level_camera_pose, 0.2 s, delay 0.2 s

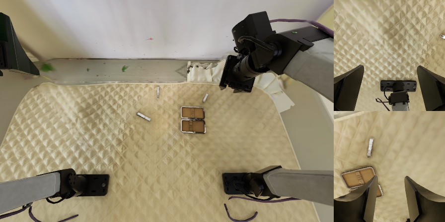R 232 417 268, 14 90 41, 96 -2 -29, 43. L -362 255 213, 0 88 48, 100 0 2, 87. Camera 563, 1 92 39, 100 -1 0
R558604317514590541596498471043 L410564303500588548600500502087

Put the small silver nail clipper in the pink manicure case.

R547623326524587543587501450042
